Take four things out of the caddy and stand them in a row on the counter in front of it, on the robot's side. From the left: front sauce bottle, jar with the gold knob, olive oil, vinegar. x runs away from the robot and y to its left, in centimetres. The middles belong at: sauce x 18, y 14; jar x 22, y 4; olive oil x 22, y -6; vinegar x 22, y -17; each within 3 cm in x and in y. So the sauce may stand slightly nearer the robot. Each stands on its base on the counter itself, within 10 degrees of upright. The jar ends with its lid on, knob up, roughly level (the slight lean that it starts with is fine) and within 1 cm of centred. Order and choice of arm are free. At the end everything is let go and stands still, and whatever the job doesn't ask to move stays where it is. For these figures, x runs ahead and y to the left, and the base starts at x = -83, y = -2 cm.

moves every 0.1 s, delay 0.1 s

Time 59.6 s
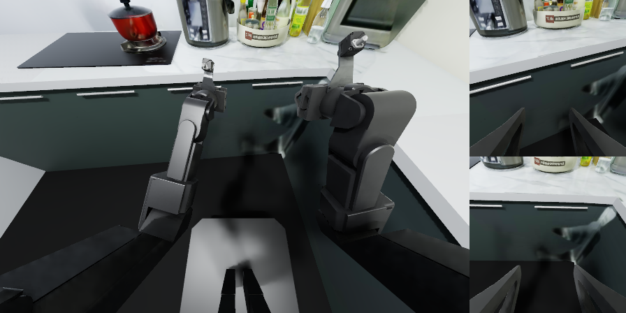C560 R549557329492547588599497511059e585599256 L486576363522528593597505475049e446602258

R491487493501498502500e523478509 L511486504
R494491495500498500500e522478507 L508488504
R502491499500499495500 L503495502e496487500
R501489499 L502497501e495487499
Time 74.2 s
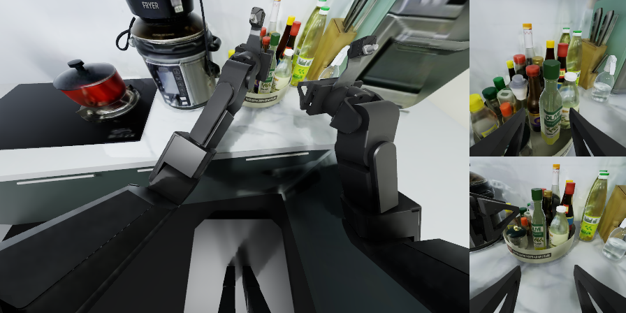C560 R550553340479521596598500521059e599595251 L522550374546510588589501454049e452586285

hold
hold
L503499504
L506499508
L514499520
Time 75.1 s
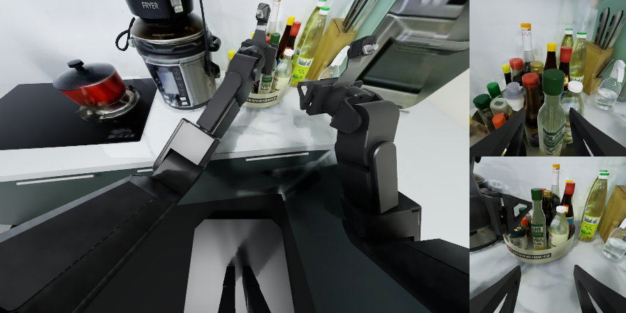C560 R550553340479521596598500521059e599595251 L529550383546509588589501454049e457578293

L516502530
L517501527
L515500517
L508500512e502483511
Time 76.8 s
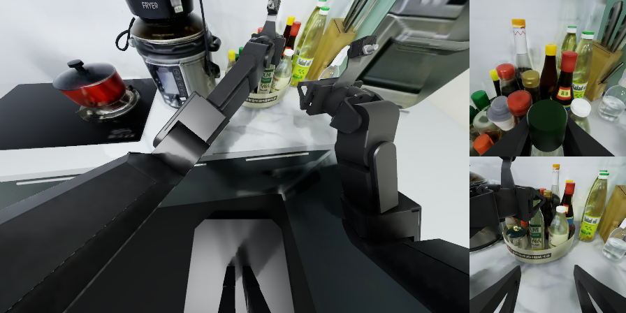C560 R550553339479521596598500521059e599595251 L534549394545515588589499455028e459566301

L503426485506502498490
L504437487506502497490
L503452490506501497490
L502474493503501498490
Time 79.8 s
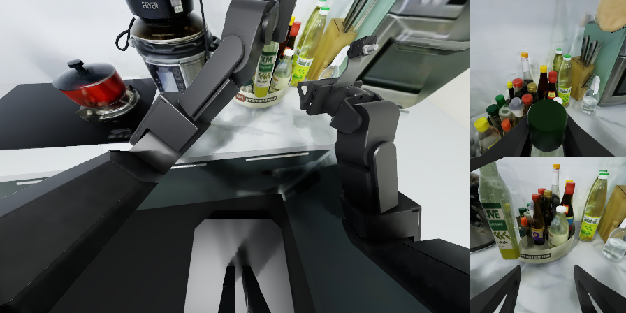C560 R550553339479521596598500521059e599595251 L526526365546510588588500453028e445566301

R497500507 L481509475500502500490
R495502510500501501500 L474511471
R495499508 L481511480
R488499514501500501500 L480509484499502500490
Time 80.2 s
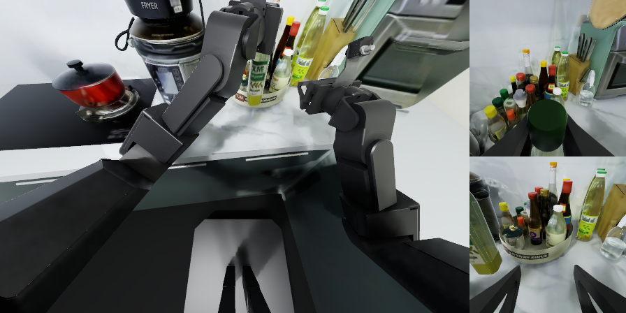C560 R551554341481521596598500519059e598595252 L519528357548510587588501452028e438570297

R484500521502501501500 L474509484500503500490
R482501527 L467511481500503500490
R484503519500501501500 L474513488
R484503522501502501500 L475511490499502500490
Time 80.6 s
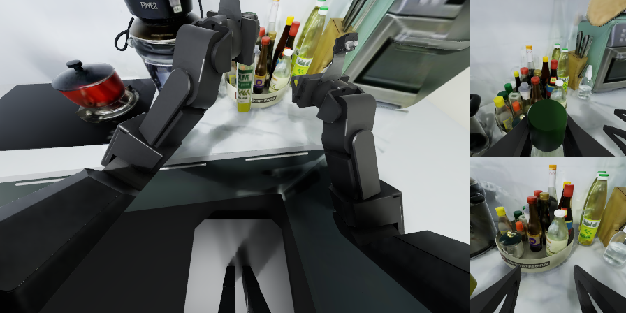C560 R548554349484519597599499517059e593595257 L508530352550509586586501450028e428573291

R480503527501501501500 L473509488499504500490
R477503533501502501500 L464512486
R483501523 L471513493499500501490e476509475
R481504523500501501500 L475512491499502500490e478509475
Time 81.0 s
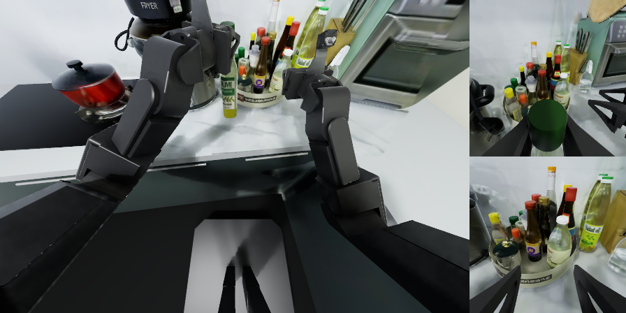C560 R543555358487516598599499513059e586595264 L497533348553509584585501447028e416575283

R481504527501502501500 L473512489499503499490
R477503533500502501500 L464513487499502501490
R481502523 L470512493
R482502523500501500500 L473511493499500501490
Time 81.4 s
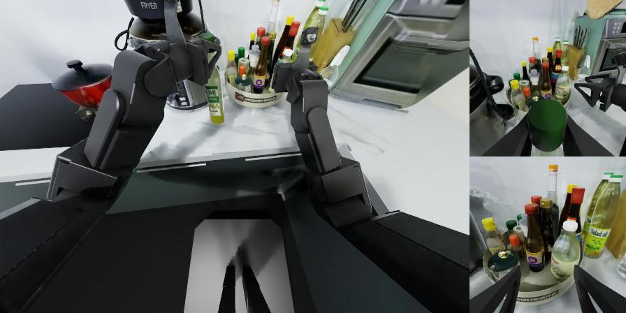C560 R538557368491516598600500509059e580594270 L487536344557510582582500443028e405576272

R481501527 L473511488500503500490
R477502533501501501500 L464514487499502501490
R482500524 L470515494498500502490
R484503521 L472512494
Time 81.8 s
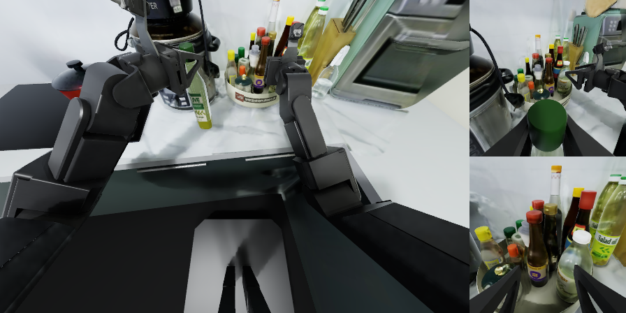C560 R534557379494513599600500506059e574591277 L476538339560509580580501440028e394573261

R484501523 L470511491498502500490
R483498528 L463518489497502501490
R484497519 L469516496498499502490e482491469
R487499512 L469515497497499501490e486491471
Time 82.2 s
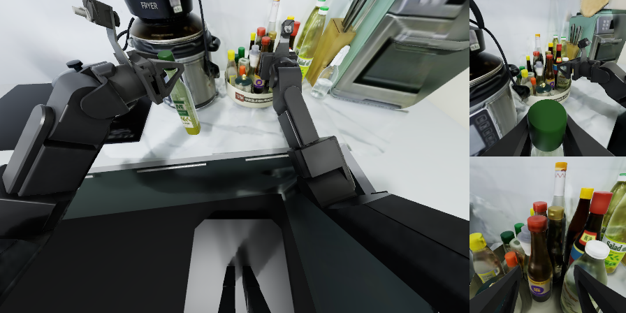C560 R532558387495513599600500505059e570588282 L466540334564508577577502436028e385568248

R488501508 L468513493498501500490
R489498509 L460518492497500502490
R489495507 L467517498496499502490
R489494504 L471515499497499501490
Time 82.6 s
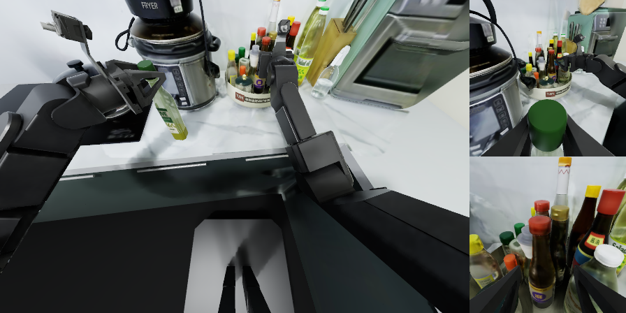C560 R531559391495514599600499505059e569586284 L454544331566510575575502434028e378562236

R490496501 L475511496
R491496500 L474515496496499501490
R491496500 L477514498496499501490
R493496501 L480510500
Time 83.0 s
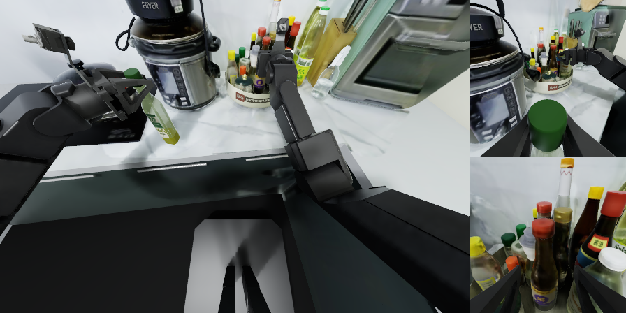C560 R530559391494514599600500506059e568586285 L448546328568509573573501432028e375558230

R495497501 L484508500498499500490
R497498500 L489509500
R498500499e505496503 L490509500
Re505496503 L489508499497500500490
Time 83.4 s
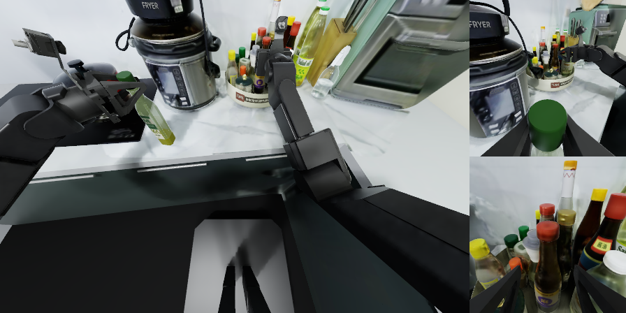C560 R528558392493514599600501506059e567585285 L445546328568508573573502432028e373555227

R501498500 L487508499
R507498501 L485508501
R507498501 L487509500
R506499501 L490508501
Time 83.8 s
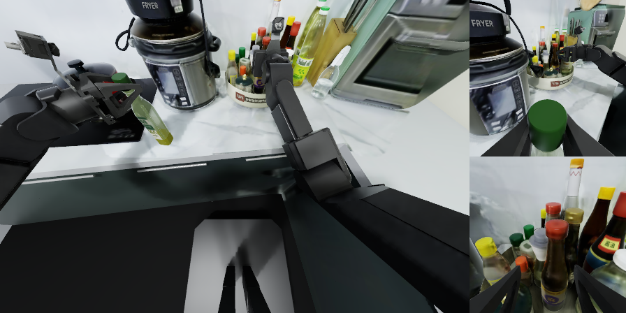C560 R526558391492514599600501508059e567585286 L442547327569509572572502431028e373554225

R504499501 L494507501
R501499500 L495506501
L496506501
L495506501
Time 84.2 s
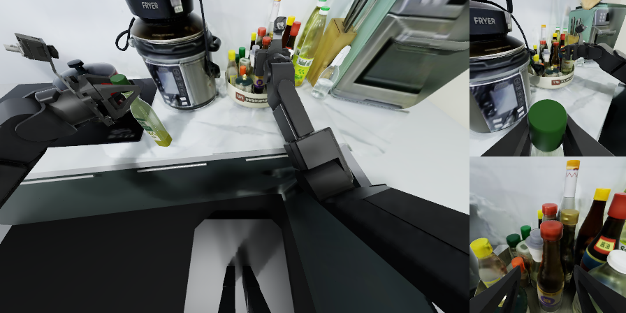C560 R527558391493514599600501507059e568585286 L441548327568509573573501431028e372553224

L495506501
L496504501
L498502500
hold
hold
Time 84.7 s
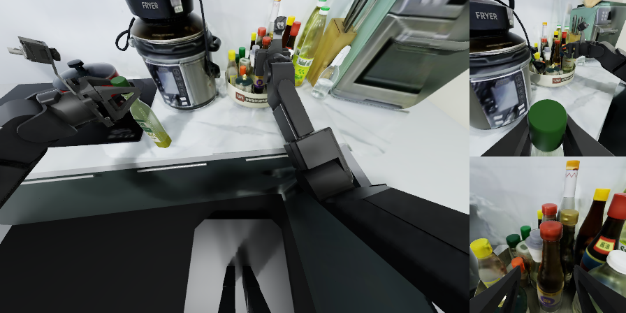C560 R528558391493514599600501507059e568585286 L440549327568510573573500432028e372553224

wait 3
R500500504500501500500
R501499509
R500499520
R499500527499501500500
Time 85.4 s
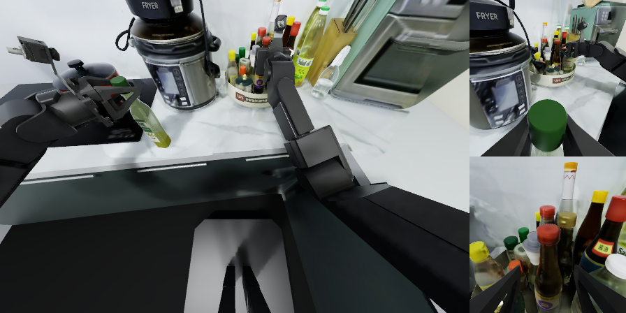C560 R528557395494512599600500506059e568582288 L440549327568510573573500432028e372553224

R499503529
R495504526
R494506517
R494506511
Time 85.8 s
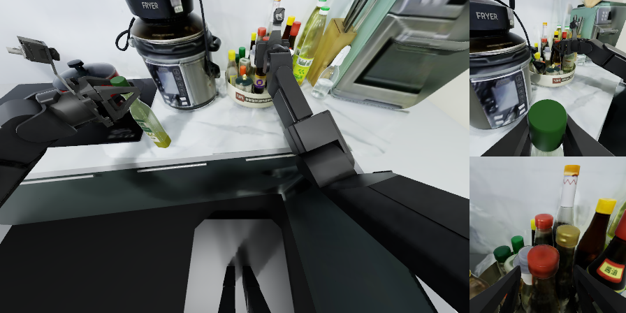C560 R529556404496512599600498505059e567577293 L440549327568510573573500432028e372553224

R495505507
R494503506e498493505
R494501503499499502460e499495504
R494499501500499499460
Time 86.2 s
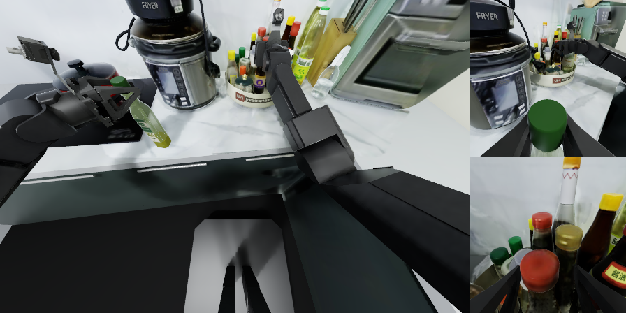C560 R529557407495514599600500505045e566575295 L440549327568510573573500432028e372553224

R495502500500499500460
R495503500499499500472
R496503499499500500472
R496502499499500500472
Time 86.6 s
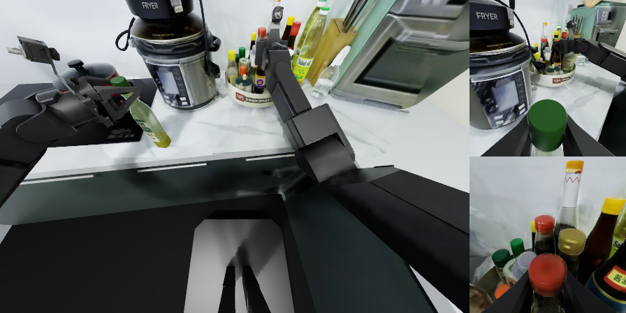C560 R529557407495513599600500505029e566574296 L440549327568510573573500432028e372553224

R496498498
R499494497
R500483493
R500473490
R501457487503499500490
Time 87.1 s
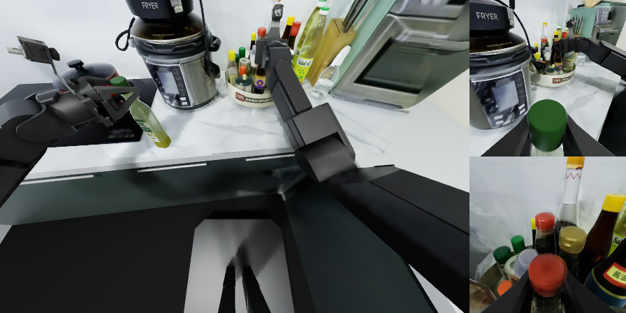C560 R528556406495518598600500505029e566574296 L440549327568510573573500432028e372553224

R504443484506500500490
R505436485508500500490
R502434486508499501490
R502447489507499500490
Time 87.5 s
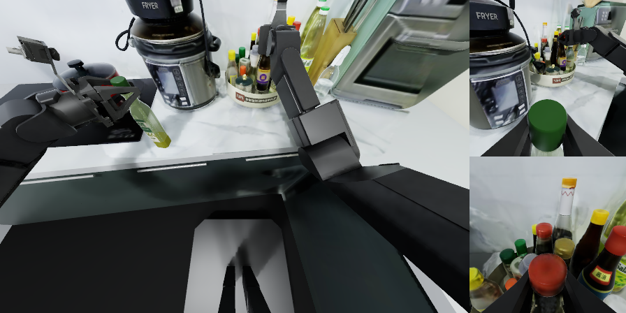C560 R529543400495520598600500505029e569572297 L440549327568510573573500432028e372553224

R503459491506500500490
R503475495504500500490
R501480497505500500490
R501481498505500500490
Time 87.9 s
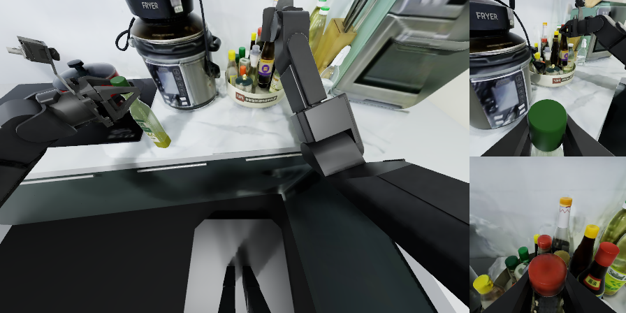C560 R530538399495519598600500505029e569570298 L440549327568510573573500432028e372553224

R501481498504500500490
R501482498504500500490
R501481498504500500490
R501483498504500500490
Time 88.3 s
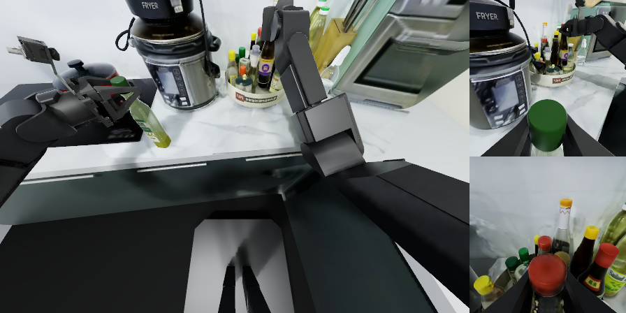C560 R530537398495518598600500505029e570570298 L440549327568510573573500432028e372553224

R501488499
R501496499
hold
hold
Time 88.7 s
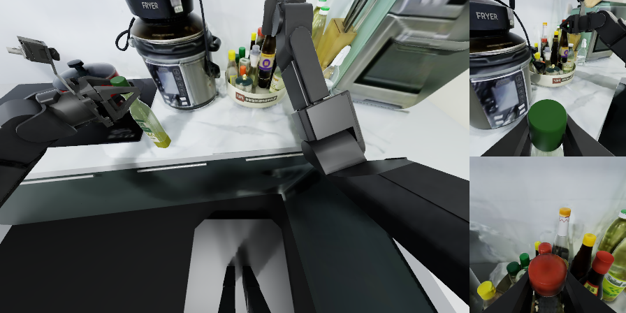C560 R530533398494514599600500506029e570569299 L440549327568510573573500432028e372553224

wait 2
R499500493500498500490
R498500486500496500490
R496503473500491501490
R493507465499488501490
R495505465499489500490
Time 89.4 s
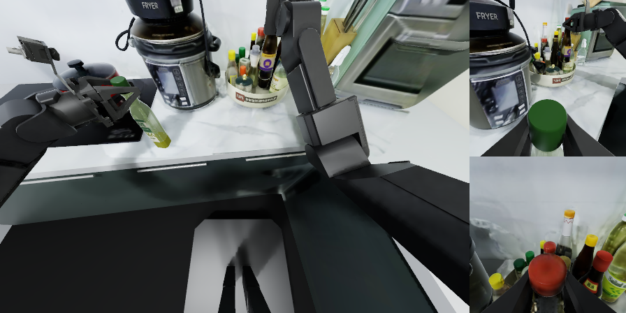C560 R528532391486513598599499514029e573571297 L440549327568510573573500432028e372553224

R492505466499489501490
R490499464500488501490
R489501461500487501490
R496502475500493501490
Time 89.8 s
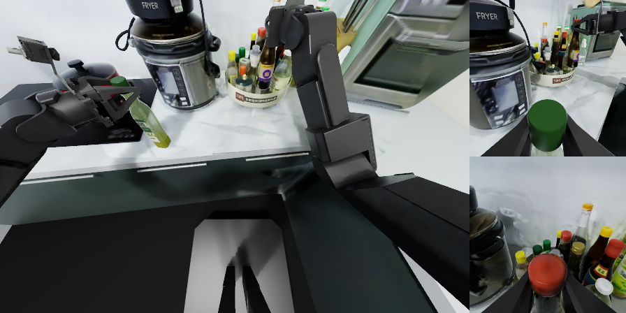C560 R524533377470515594595499531029e579577291 L440549327568510573573500432028e372553224

R493505479500493501490
R483506476499489502490
R479508470499487502490
R487508481498492501490
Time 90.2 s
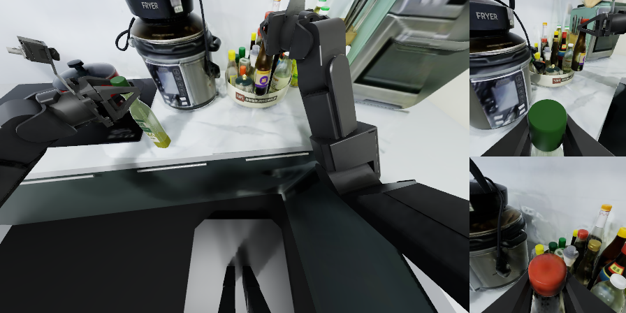C560 R518533367457513589590499544029e582580287 L440549327568510573573500432028e372553224

R483511486498493500490
R473510486499491500490
R464513481498488501490
R472512486497491501490
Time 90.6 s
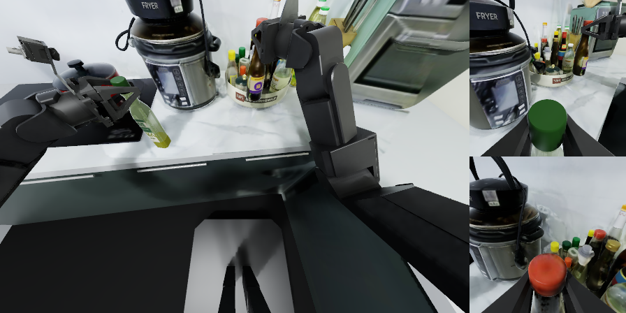C560 R511535361446513583584498555029e581582285 L440549327568510573573500432028e372553224

R469511489498492501490
R463510489498491501490e478508499
R457514489497489502490e474508499
R467515493496492502490
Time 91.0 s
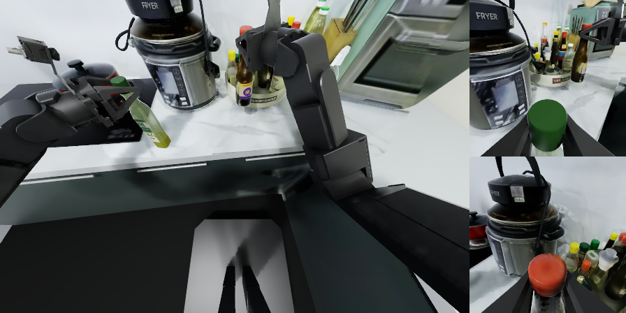C560 R501536357439512578578497562029e578583285 L440549327568510573573500432028e372553224

R470517495496493501490
R466516494497492501490
R457516491496490501490
R465514491496492501490
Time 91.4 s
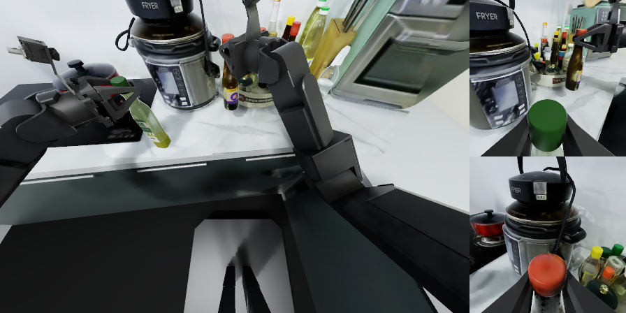C560 R490540355431513572572497569029e573584286 L440549327568510573573500432028e372553224

R468512493496492501490
R465512492497491501490
R458512492497490501490
R465508492497492501490
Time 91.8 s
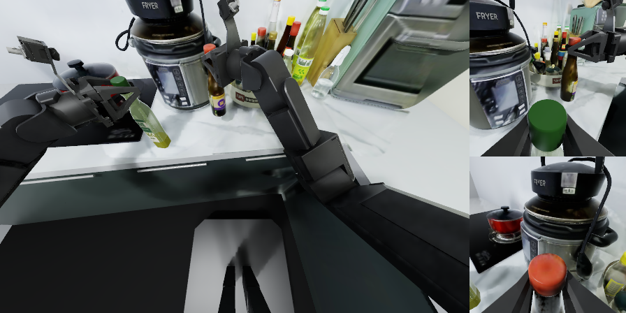C560 R476545351423514562562498578029e567584287 L440549327568510573573500432028e372553224

R467506493498493501490
R464506493499492501490
R458507492498490501490e483489512
R465505491497492501490e488489511
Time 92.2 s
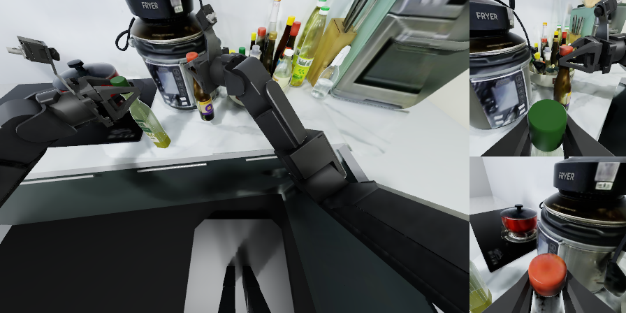C560 R467547349418514556556499583029e563583288 L440549327568510573573500432028e372553224

R474514495498494499490
R478521496498495501490
R477526496497496500490
R479522494497496500490
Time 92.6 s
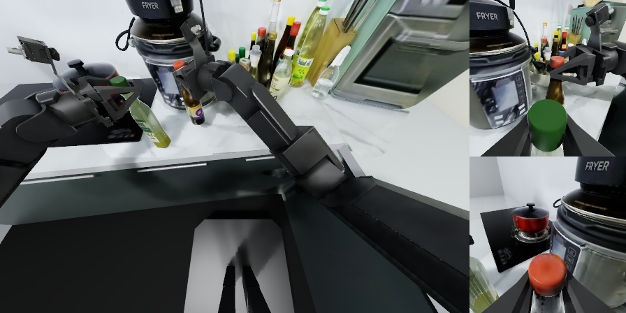C560 R458553347414513549549498587029e561581291 L440549327568510573573500432028e372553224

R486521494497497500490e496501499
R492520497497499501490e501501498
R496520498497499500490
R499519500496500499490
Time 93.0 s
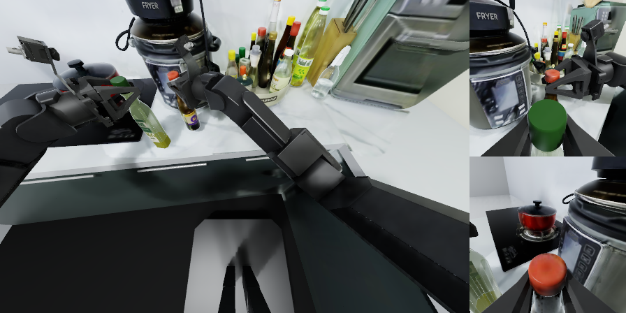C560 R454557345412513546546497589029e560581291 L440549327568510573573500432028e372553224

R500518501496500500490
R498514499497500500490
R499514499497500500490
R499514499497500500490e503500499
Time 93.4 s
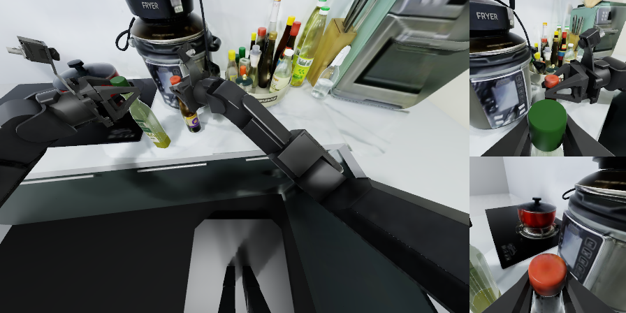C560 R454560345412513546546498589029e561581290 L440549327568510573573500432028e372553224

R499517499497500500490e504500500
R499516499497500499490
R498509501
R498508501
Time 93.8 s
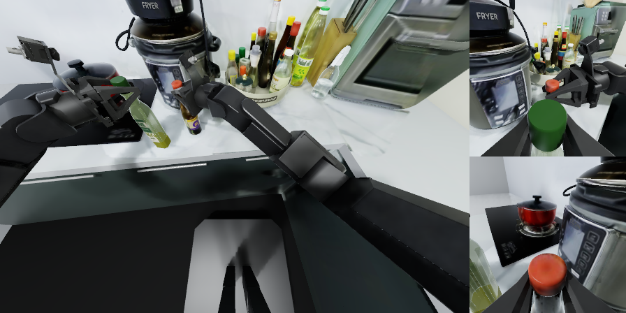C560 R454562345412513546546498589029e562581290 L440549327568510573573500432028e372553224

R499507501
R499507501
R499507501
R498507500
R499507501
R500507501
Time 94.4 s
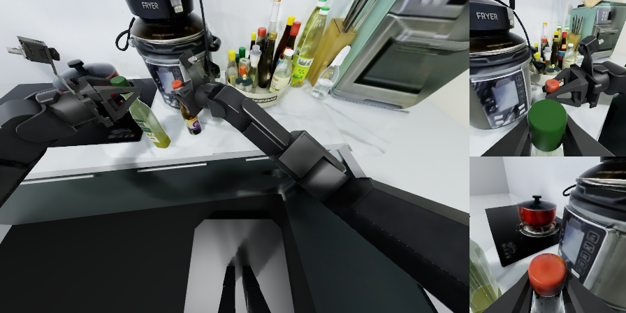C560 R454562345412513546546499589029e562581290 L440549327568510573573500432028e372553224

R500505501
R500504501
R500505501
R500505501
R500505501499500499533
R500504501499500499533
R500504501499500499528
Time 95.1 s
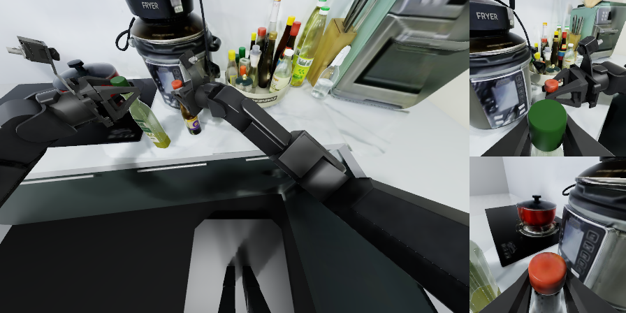C560 R454564346413514546547499588042e562581290 L440549327568510573573500432028e372553224

R499497497500499501508
R499496496
R499496497
R500497498
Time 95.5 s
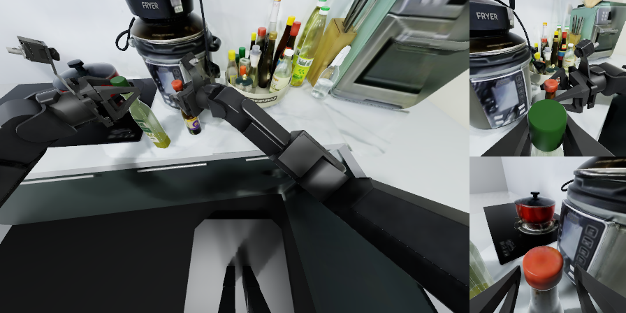C560 R454565346413515546547500588059e563581290 L440549327568510573573500432028e372553224

R505496495
R511495493
R523493488
R535494489500502499500
R535492492
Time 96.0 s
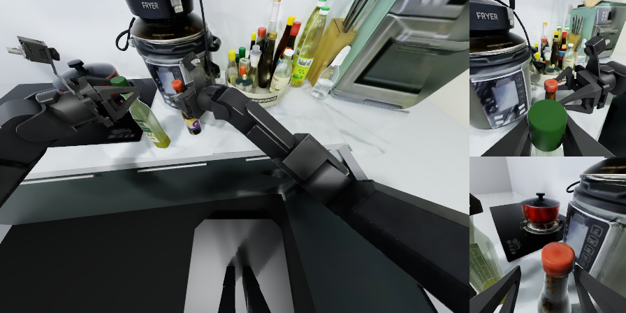C560 R460563341412516545546500589059e567583288 L440549327568510573573500432028e372553224

R533492502495505500540
R534494512490509499540
R529495514493508499527
R527499516492508498507
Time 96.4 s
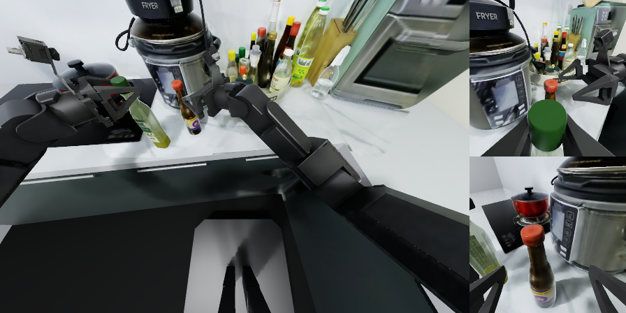C560 R470562342416521550552508585096e573584285 L440549327568510573573500432028e372553224

R529502522488511497500
R533500528487513497500
R533497528487512497500
R533495530488512497500
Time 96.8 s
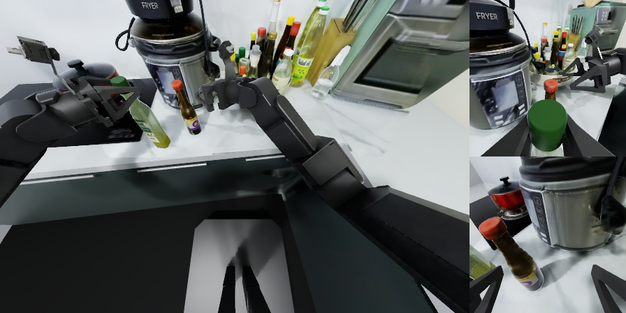C560 R480565349425536555564521574099e574584285 L440549327568510573573500432028e372553224

R534493533489513496500
R534497533487513496500
R534498532487513496500
R534498532487513496500
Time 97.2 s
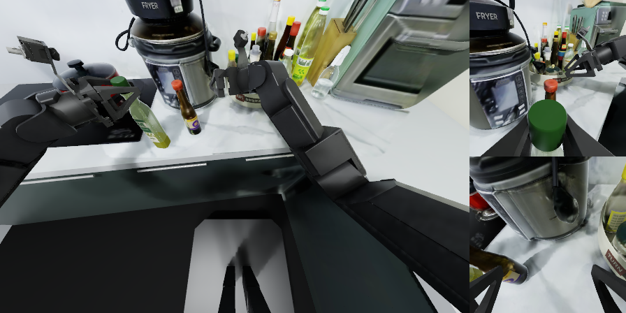C560 R491566359436551558576530558099e575580289 L440549327568510573573500432028e372553224

R534497532487513496500
R534497532487513496500
R534497532487513496500
R535497532487513496500
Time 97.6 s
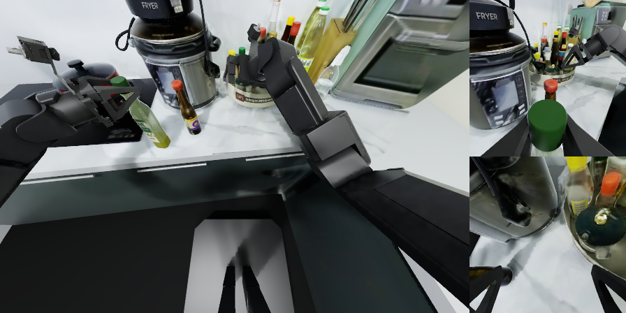C560 R502568368448566554586536538099e575574295 L440549327568510573573500432028e372553224

R533498530487513497500
R524496523492509498500
R514502520496506498500e505481510
R507508517497504499500e504483509
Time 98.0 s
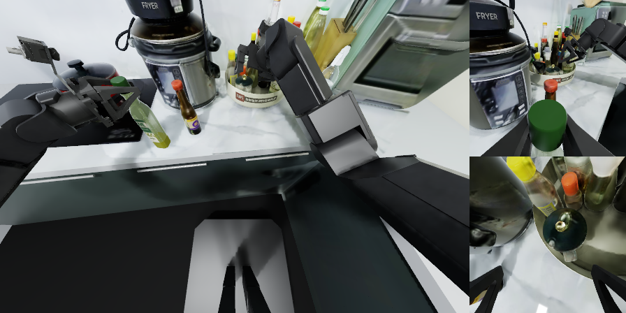C560 R511569377457575550590538521099e575566300 L440549327568510573573500432028e372553224

R509510517497504496500
R509508514497504497500
R506505513498503498500
R503501510
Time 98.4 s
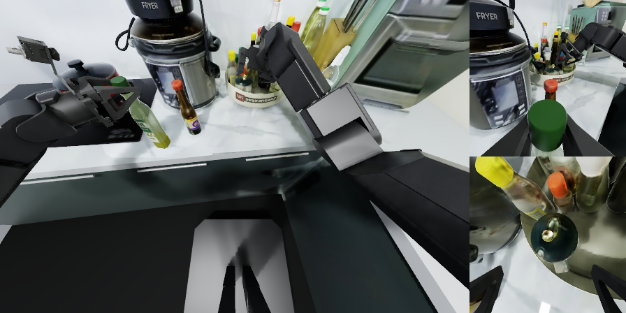C560 R513573381460578548592537515099e575563302 L440549327568510573573500432028e372553224

R499499508
R496499506e501489506
R494499506e500488506
R499499507
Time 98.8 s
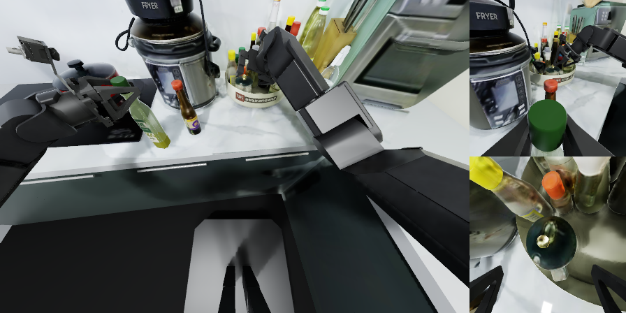C560 R512576383460579547591538515099e575562302 L440549327568510573573500432028e372553224

R501499507
R502499505
R501496504
R500495503
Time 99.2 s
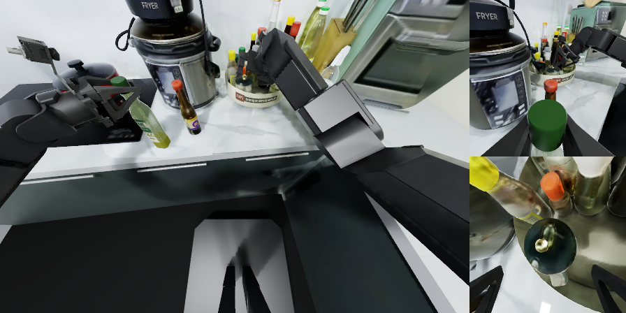C560 R512577384461579548592537514099e575561303 L440549327568510573573500432028e372553224

R500495503
R500495503
R500495503
R500496502
hold
